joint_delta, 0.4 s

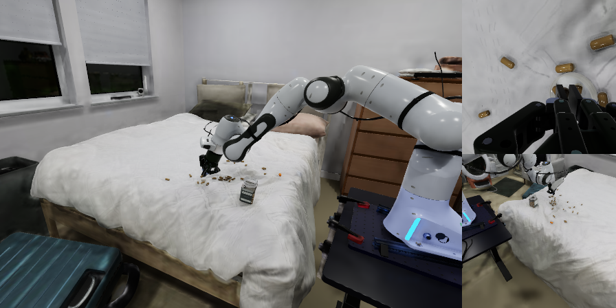R joints -13 68 13 -70 -27 163 -77, 839 -34 60, 45 -1 -89, -89 2 -45, 10. Camera 172 800 564, 49 -80 -35, -84 -53 4

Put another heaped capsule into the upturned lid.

R502515501520502497497490
